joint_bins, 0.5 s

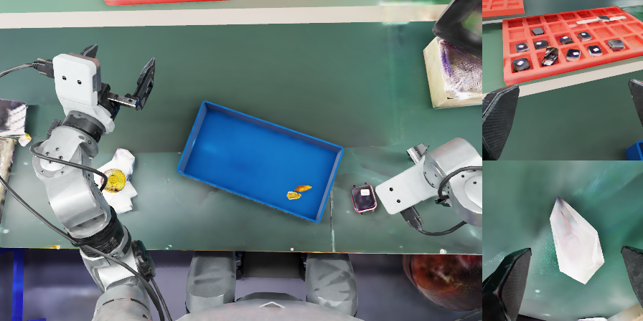R joints -42 -76 65 -13 -20 13 66, 219 -263 21, 1 -19 -98, 89 46 -8, 69. L joints -27 21 25 -27 4 65 -44, 372 209 169, 92 -27 -30, -28 -96 2, 82. Camera 148 7 700, 14 6 -99, 1 -100 -6

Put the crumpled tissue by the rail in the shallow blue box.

127 129 129 128 127 128 128 31 128 128 128 128 128 128 128 255
